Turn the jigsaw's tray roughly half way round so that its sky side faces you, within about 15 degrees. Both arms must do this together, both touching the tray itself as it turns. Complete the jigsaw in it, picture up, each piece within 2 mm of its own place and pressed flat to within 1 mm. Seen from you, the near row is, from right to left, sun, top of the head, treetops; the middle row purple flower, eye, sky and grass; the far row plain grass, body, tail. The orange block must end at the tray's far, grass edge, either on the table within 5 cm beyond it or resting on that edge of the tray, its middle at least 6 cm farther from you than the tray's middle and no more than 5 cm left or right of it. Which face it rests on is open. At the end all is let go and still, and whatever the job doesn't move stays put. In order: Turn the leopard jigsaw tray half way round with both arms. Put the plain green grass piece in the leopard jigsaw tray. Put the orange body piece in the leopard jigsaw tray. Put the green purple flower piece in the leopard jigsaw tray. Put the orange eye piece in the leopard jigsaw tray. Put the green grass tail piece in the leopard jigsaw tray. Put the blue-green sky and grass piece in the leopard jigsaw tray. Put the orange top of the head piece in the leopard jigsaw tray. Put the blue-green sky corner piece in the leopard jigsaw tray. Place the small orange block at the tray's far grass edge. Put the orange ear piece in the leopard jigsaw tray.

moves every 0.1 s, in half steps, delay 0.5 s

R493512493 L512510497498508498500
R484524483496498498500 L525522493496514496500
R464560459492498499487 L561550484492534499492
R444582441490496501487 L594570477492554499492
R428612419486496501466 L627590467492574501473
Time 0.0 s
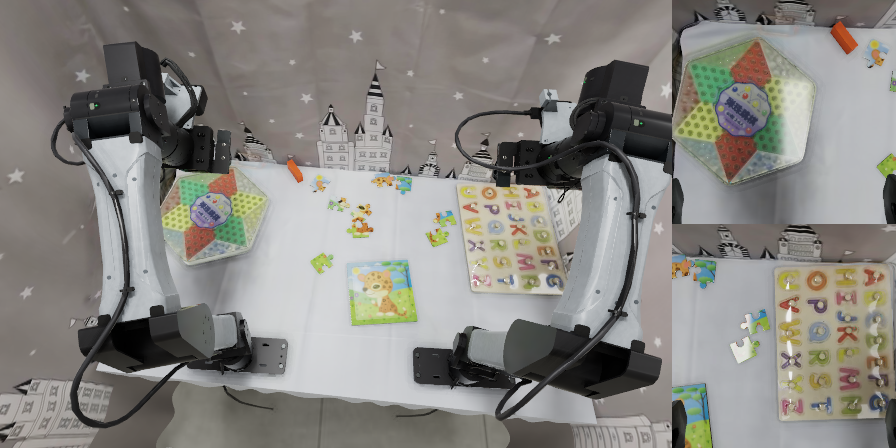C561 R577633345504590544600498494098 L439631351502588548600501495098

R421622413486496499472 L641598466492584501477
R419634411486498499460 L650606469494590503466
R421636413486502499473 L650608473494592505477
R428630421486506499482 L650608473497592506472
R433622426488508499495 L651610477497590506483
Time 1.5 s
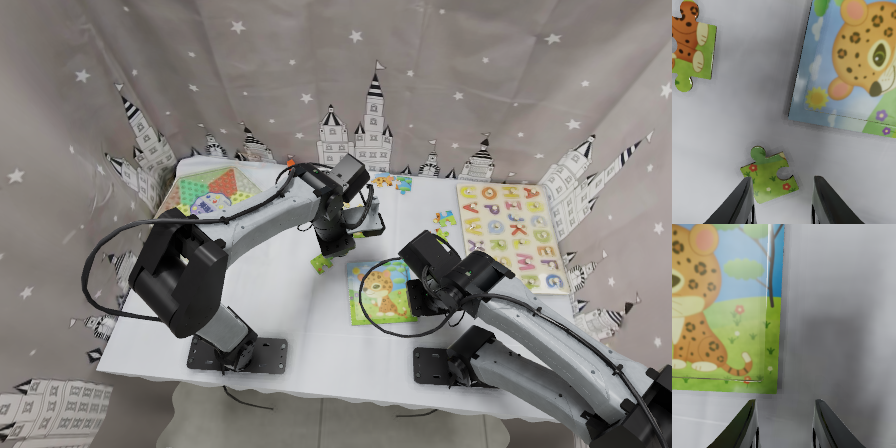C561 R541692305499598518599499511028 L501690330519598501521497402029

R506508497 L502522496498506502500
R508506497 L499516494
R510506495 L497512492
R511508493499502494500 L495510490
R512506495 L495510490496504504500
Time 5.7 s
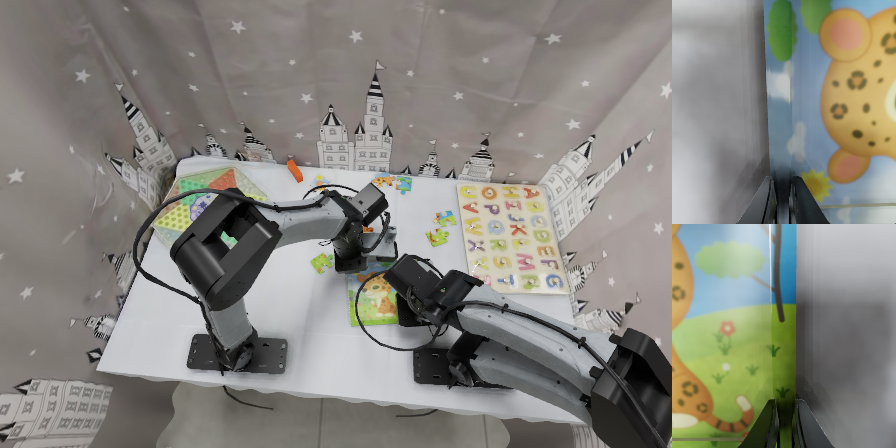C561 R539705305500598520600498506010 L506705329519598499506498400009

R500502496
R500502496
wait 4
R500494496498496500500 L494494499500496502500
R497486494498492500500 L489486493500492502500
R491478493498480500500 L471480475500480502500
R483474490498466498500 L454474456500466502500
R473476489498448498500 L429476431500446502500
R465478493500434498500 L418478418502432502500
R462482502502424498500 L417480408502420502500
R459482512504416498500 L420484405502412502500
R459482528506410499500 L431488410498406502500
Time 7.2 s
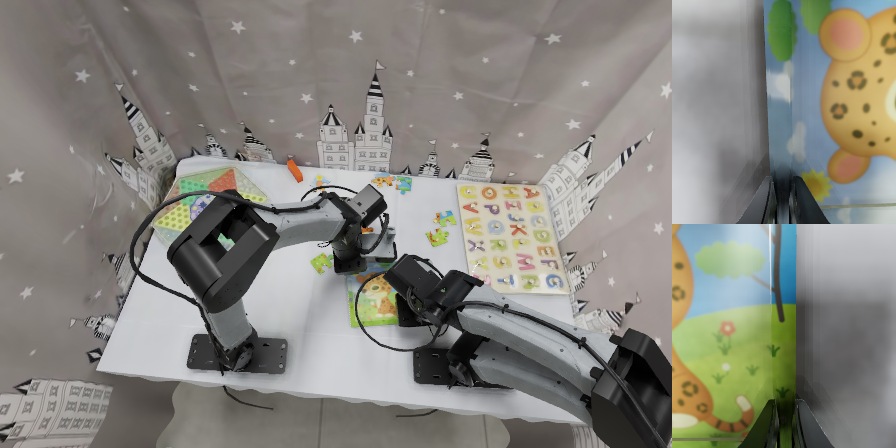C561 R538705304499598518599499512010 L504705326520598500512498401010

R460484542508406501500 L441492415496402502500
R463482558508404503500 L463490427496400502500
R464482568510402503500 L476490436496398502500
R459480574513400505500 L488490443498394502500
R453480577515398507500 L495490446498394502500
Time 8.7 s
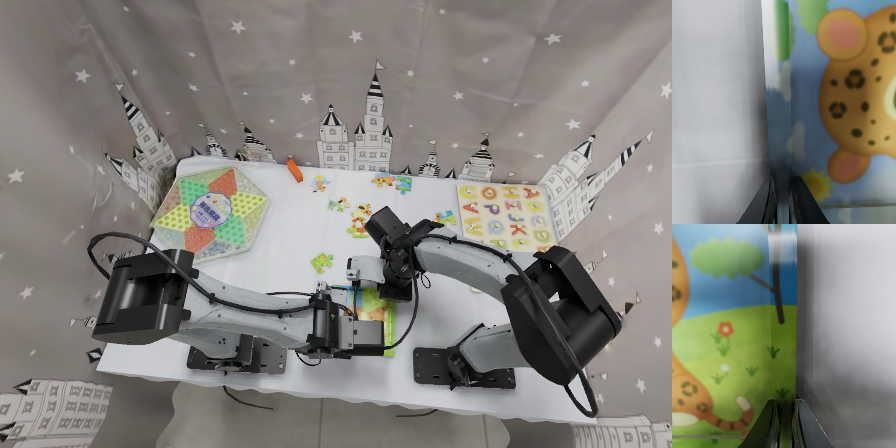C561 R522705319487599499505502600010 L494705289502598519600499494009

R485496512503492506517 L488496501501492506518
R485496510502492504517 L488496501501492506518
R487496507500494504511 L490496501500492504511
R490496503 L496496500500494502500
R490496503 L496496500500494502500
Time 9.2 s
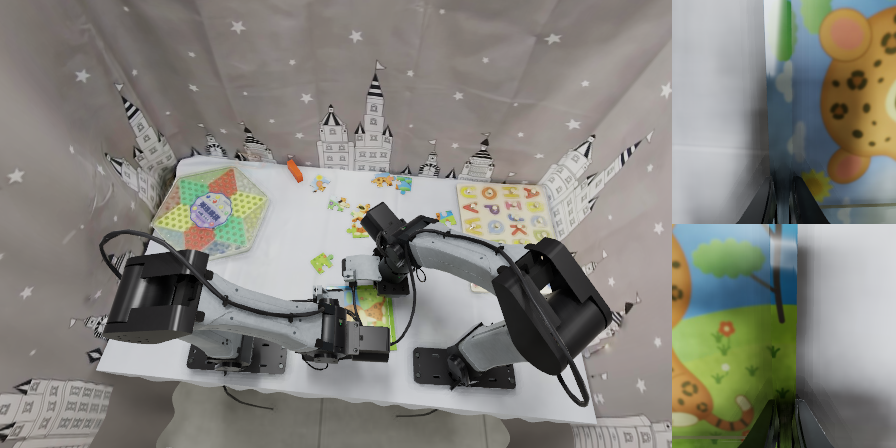C561 R520705321485599500496500600010 L495705288501598520600498504010

R490496501 L496496500
R494480499498502502500 L496480502500498502500
R498466498500506502500 L494464505502502502500
R517456484502540502500 L482454526502536502500
R535452466502572502500 L473446549502570500500
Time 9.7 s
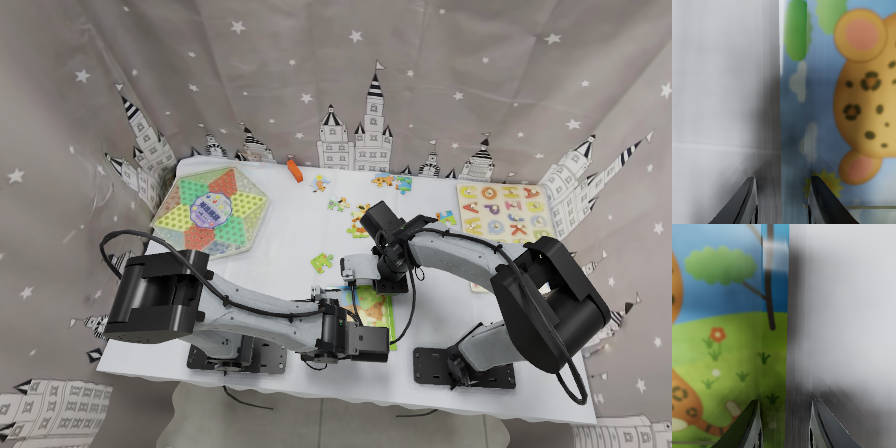C561 R519705322484599501493498600026 L494705288499598520600500505026

R548464439502610500500 L467456576502608500500
R558486416496634496500 L460474588505638506500
R550500411493646495500 L474492585507654509500
R542502418493652495500 L494498585505668508500
R528502433497646494500 L514496581504666502500
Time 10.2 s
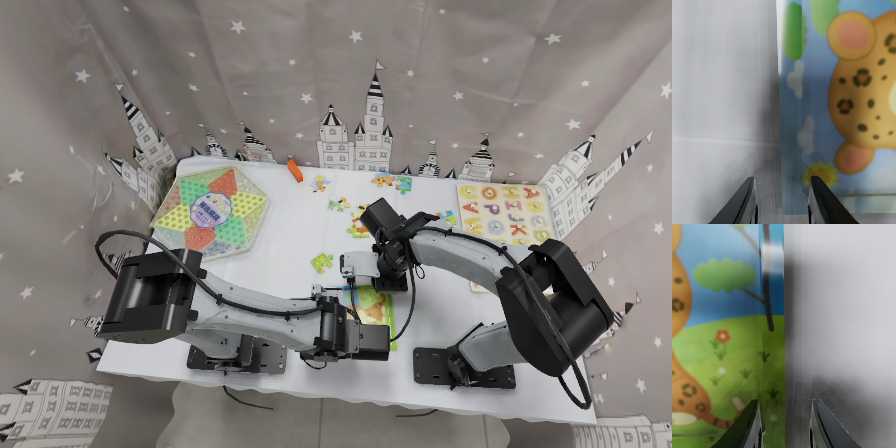C561 R519700321480598504505497600026 L494701290503598519600498497026

R522504440499642494500 L528496582506664497500
R519506452503630494500 L539494573505650493500
R516506462506618495500 L553488567507636487500
R514504479508600497500 L554484555509612485500
R509502493510582499500 L548486538509588485500
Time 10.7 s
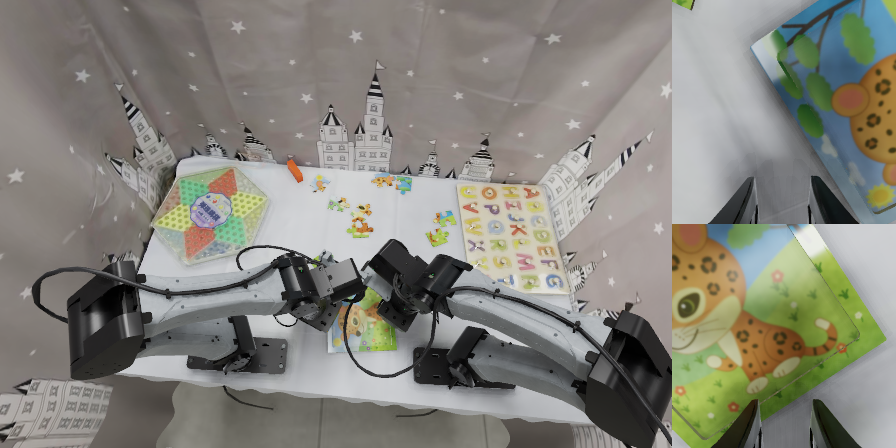C561 R525698302486598511566501575026 L487699303509599512581500441026

R506496503512562501500 L537486525509562487500
R503494508512546501500 L528486519507544489500
R501490512512532501500 L524484518505530489500
R499488514512522501500 L520484516505520489500
R500488516512514501500 L517484512505512489500
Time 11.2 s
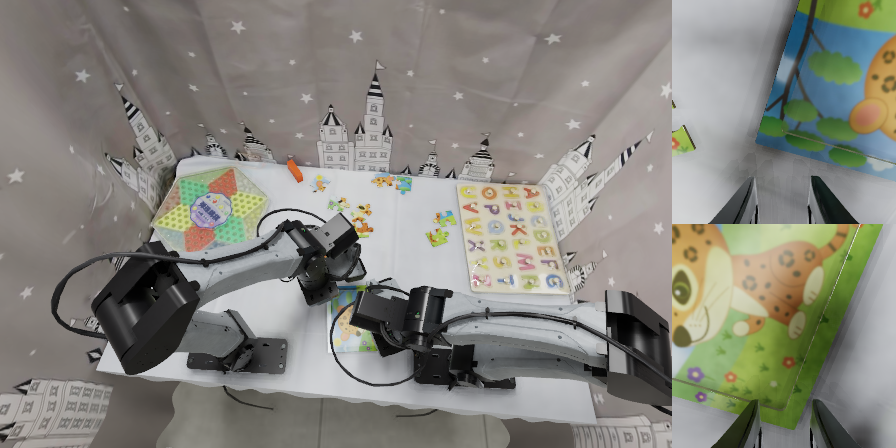C561 R525700291497599513596499528026 L489700312513599501527497404026

R500488516512508501500 L515484511505508491500
R502488516512506501500 L515484511505506491500
R502488516512504501500 L515484511503504492500
R501490514512504501500 L513486511503504492500
R501492510508502501500 L511488507503502494500
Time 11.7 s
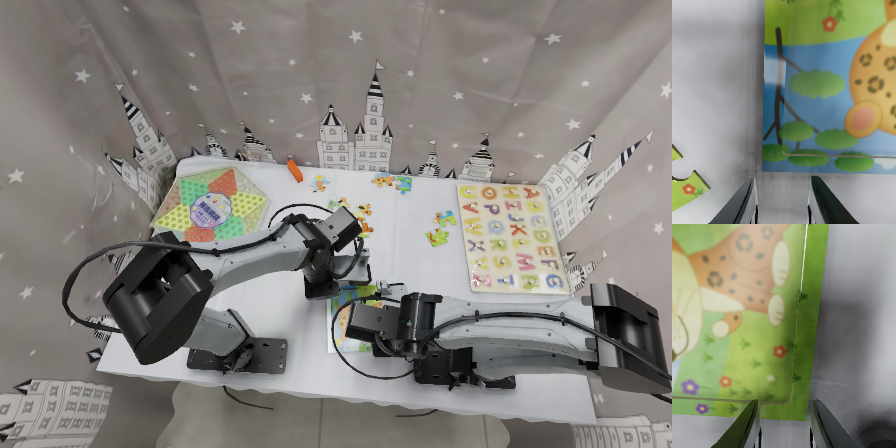C561 R525700289500599513599498510026 L490700314515599499510497401026

R501494506 L504494504
R500498504 L502494502
L502496502
hold
hold
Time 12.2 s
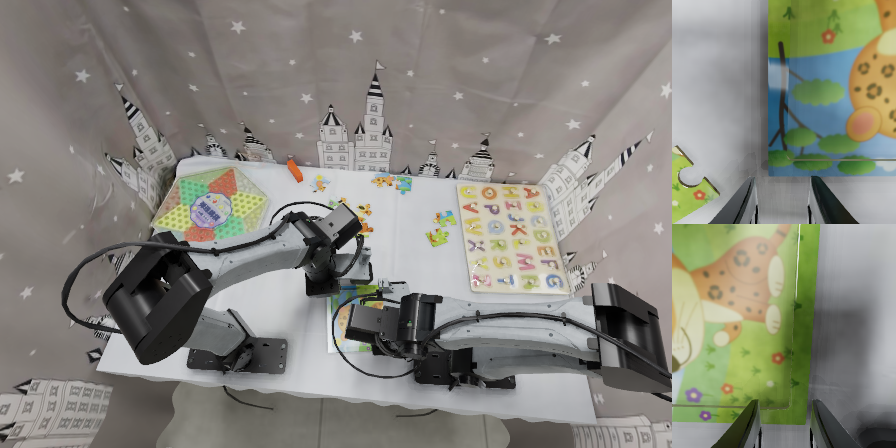C561 R525699290501598517600498508026 L492699315518598499507498400026

hold
R504508496500502500500 L506504501
R507516493500506500500 L510510501500502500500
R511524491500506500500 L512516503
R515532490500508500500 L512522503498504502500
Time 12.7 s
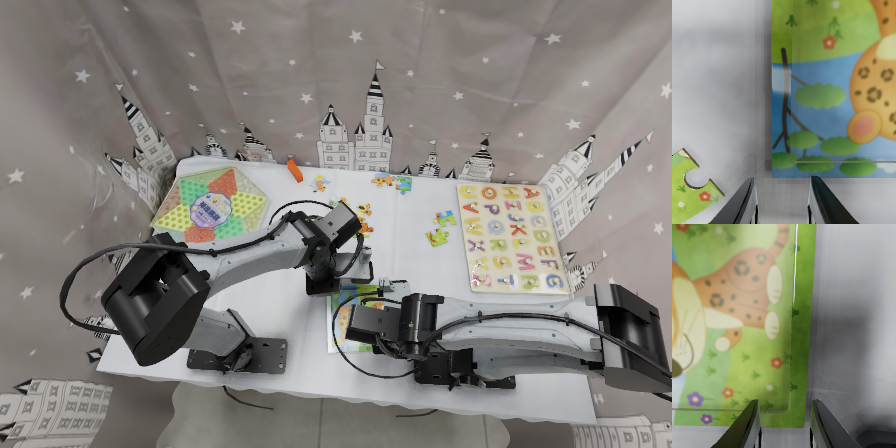C561 R525699291501598519600498507026 L492699315519598500507499400026

R511532493 L512528499498504502500
R506526495 L512530497498506502500
R500522498 L508528497
R502520498 L501530494496504504500
R504520500 L495530490496502504500
R506518497 L493530489495502507500
R506516497 L491530487495502507500
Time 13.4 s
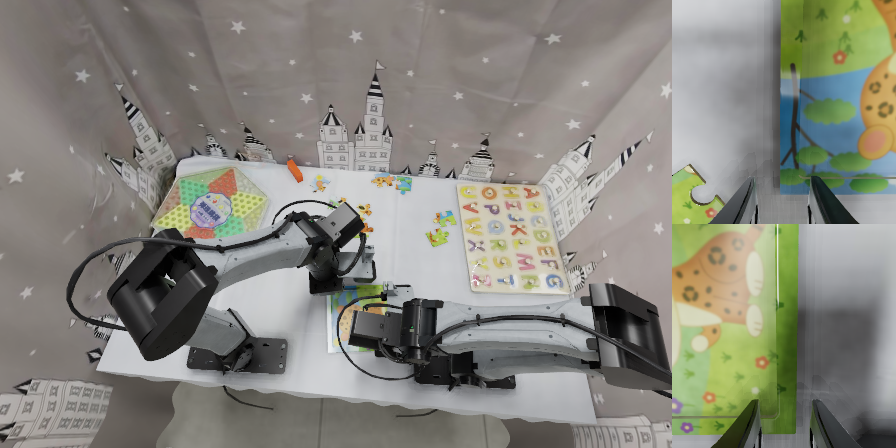C561 R527702290501598518600498504026 L495701316520598501506500400026

R508514497 L489530487495502507500
R508512497 L488528485495502507500
R508512497 L488526485495502507500
R508512497 L488524485495502507500
R508510499 L486524483493502509500
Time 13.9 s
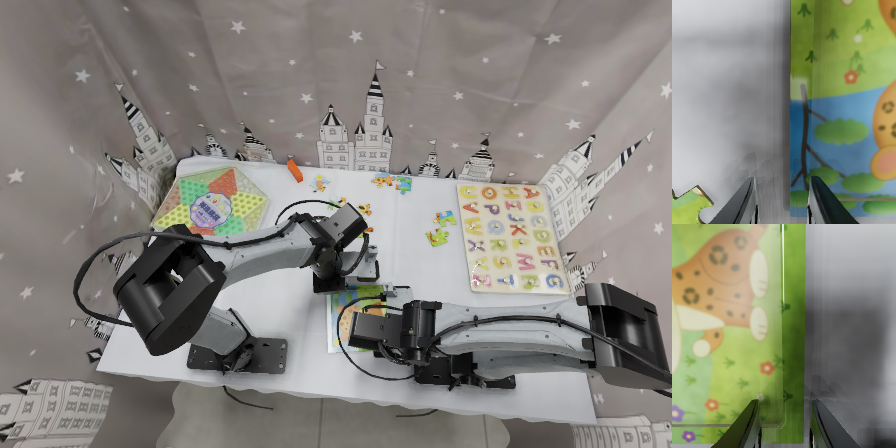C561 R526704290500598519600500503026 L496702318522598502505501400026

R504506500 L486524483493502509500
L488520485495502507500
L491510491
L498504496
hold
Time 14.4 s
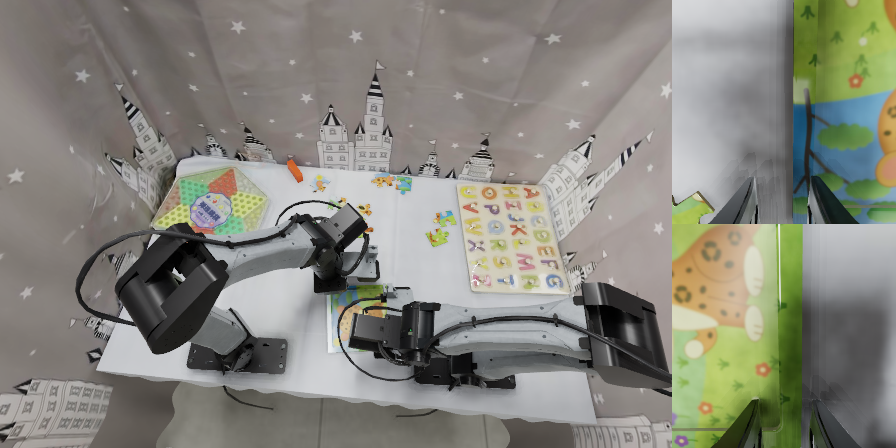C561 R527705289501598519600498503026 L496703318522598502505501400026

hold
hold
L498504498
L498504498
L498504498
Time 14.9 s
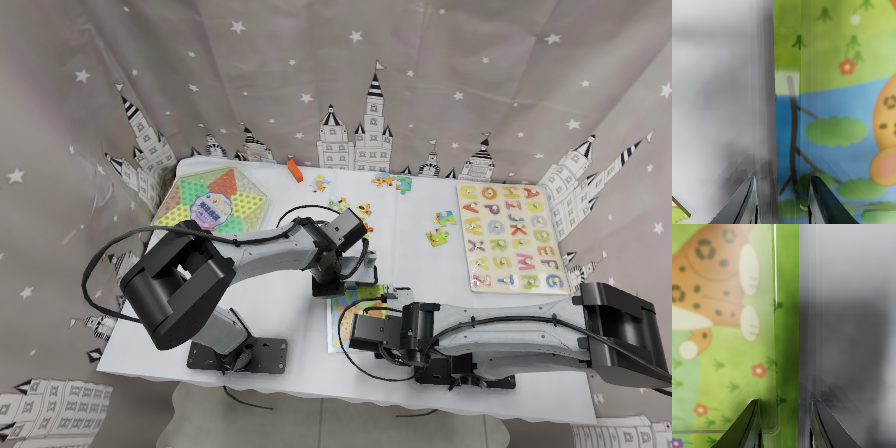C561 R527705289501598519600498503026 L495705316519598500504499400026

L498504498
L498504498
L498504498
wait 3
R502502500500500498480 L498504498500500502481
R502502500500500498480 L498504498500500502481
R506502499498500498491 L498504504502498502491
L497502506
L497502506
L497502506
L497502506
R502502498498498500504 L497502506
L497502506
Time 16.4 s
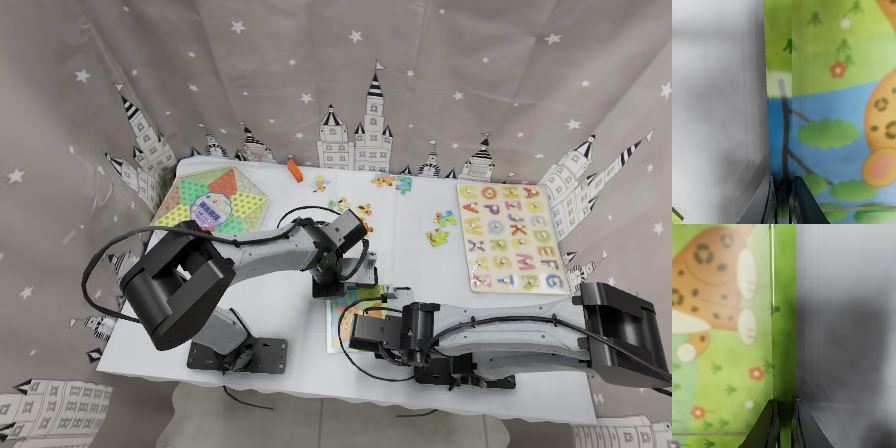C561 R527705290501598519600498503010 L495705315520598498504498400010

R502502498498498498490 L497502506
L497502506
R502502498498500498504 L497502506
L497502506
L497502506
R500494502498496500490 L494494505502494502500
R500484504498492500490 L492486503502492502500
R505480512498480500504 L484480498502478502500
R506472518498466500500 L475474490502466502500
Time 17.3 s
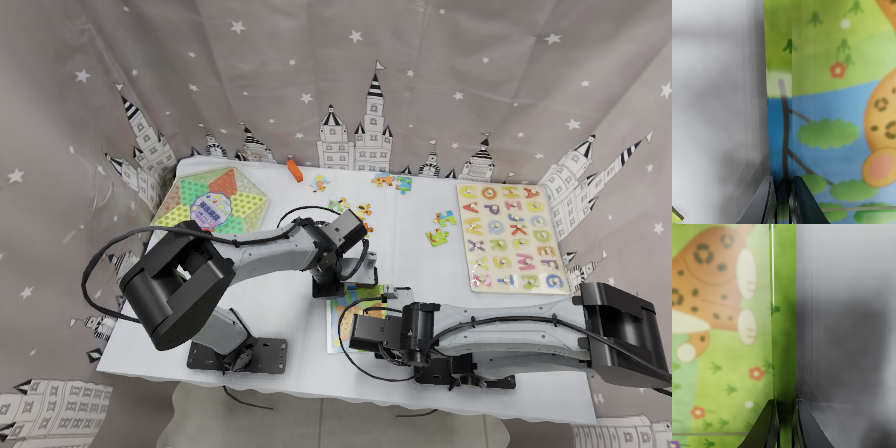C561 R527705290501598519600498503010 L495705315520598498504498400010

R507476531498446500500 L464476477502446502500
R506482540498430500500 L455484466500430504500
R501488548498416500500 L451492455498416504500
R497492555500408500500 L453496446496408504500
R490494559500402500500 L456498440494402505500
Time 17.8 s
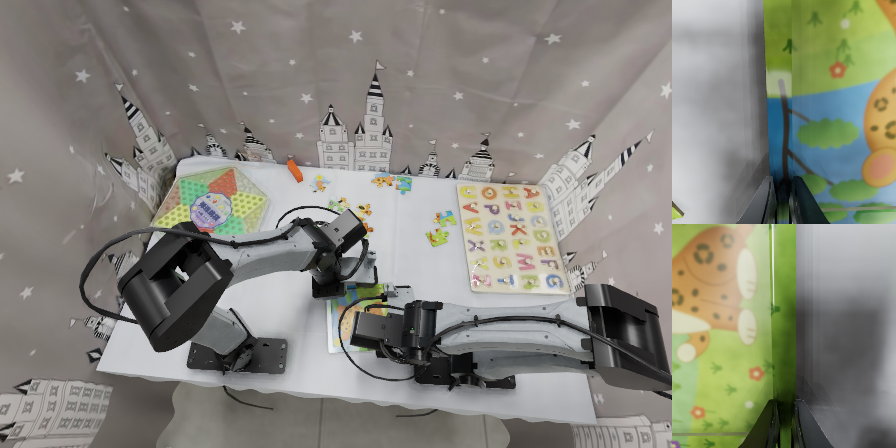C561 R528704291500598520600498509010 L495704315520598500510498400010

R482492564502398502500 L462498435492400505500
R471488569505394506500 L470498435492396505500
R465484574507394507500 L476496436492394503500
R455480577511394509500 L486494439494392501500
R449480577513394511500 L493492444498392500500
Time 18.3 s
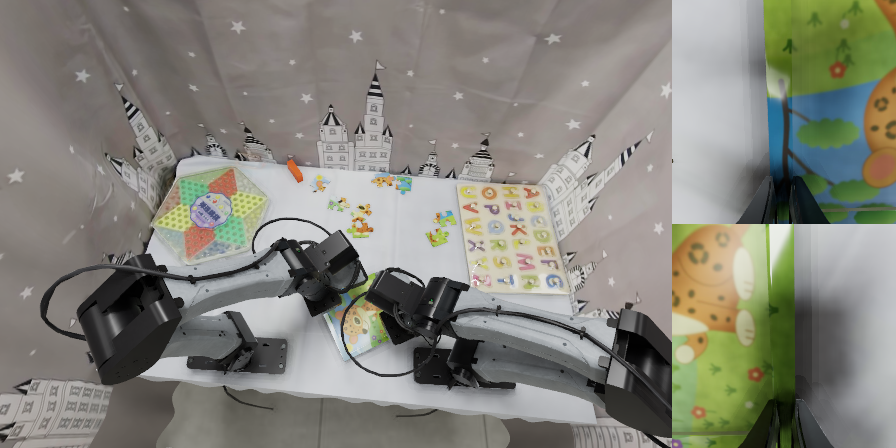C561 R531702301493599515586498550010 L490702307519597513551501414010

R447478572513402513500 L500490454498398502500
R444476568513412515500 L502488464500406504500
R445478558514426517500 L504490476502422504500
R448480547512436517500 L502494482502432502500
R456486539510452515500 L499498490502448502500
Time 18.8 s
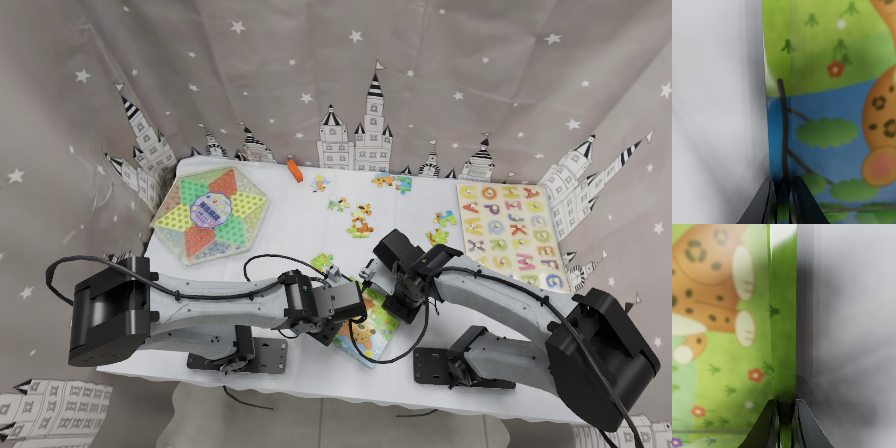C561 R528704310490599502545502590010 L490703294510598518589499455009

R459488532508460515500 L497500494502458504500
R466490525506472516500 L494502499502470504500
R472490519505480514500 L492502501502478504500
R475492514503486512500 L488500505502484504500
R477492514501490512500 L486500505503488506500
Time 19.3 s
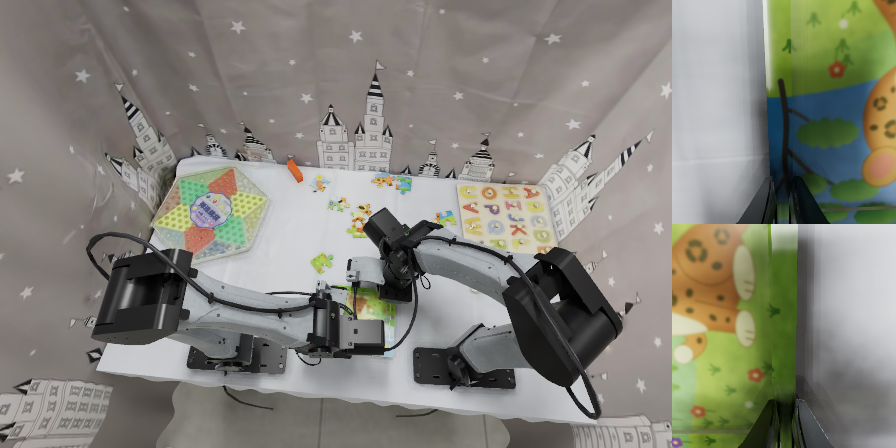C561 R522705318489599499505501600010 L494704288502598519600499495009

R479492512501490512517 L487500507503490506518
R479492512501492512517 L487500507503490506518
R481492510501494512511 L487498507505492506511
R482492506499496510500 L487496509505492506500
R484492504497496508500 L487496509505494506500
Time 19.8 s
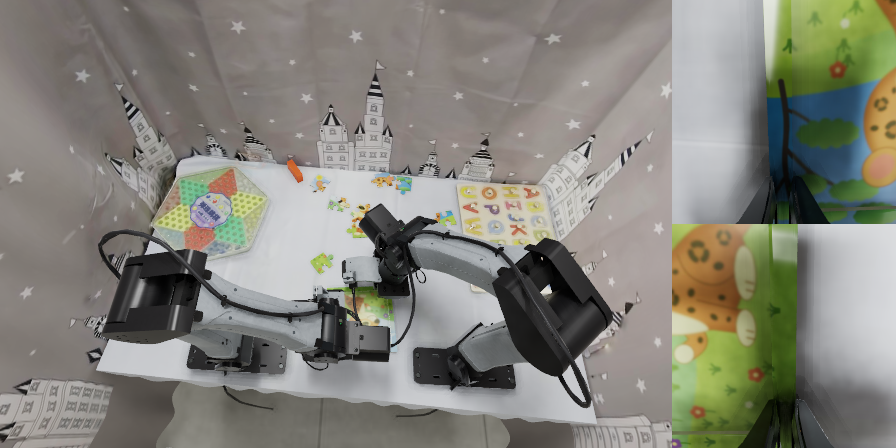C561 R521705320488599500496500600010 L495705288501598519600498504009

R486492503497498508500 L487496509505494506500
R486470503497498506500 L491474509504496504500
R490446503 L495450509
R494438503 L503440506
R501440494 L507436505
